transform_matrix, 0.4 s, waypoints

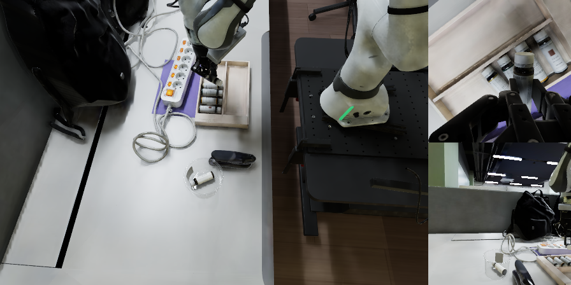R 443 -50 119, -14 6 -99, 57 82 -4, 22. Camera 383 585 875, 4 -45 -89, -100 -7 -1
matrix: -0.807 0.573 -0.144 0.443 0.571 0.819 0.057 -0.050 0.151 -0.036 -0.988 0.119; gripper: 0.022

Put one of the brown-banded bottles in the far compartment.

matrix: -0.953 0.244 -0.179 0.435 0.244 0.969 0.023 -0.113 0.179 -0.022 -0.984 0.109; gripper: 0.000
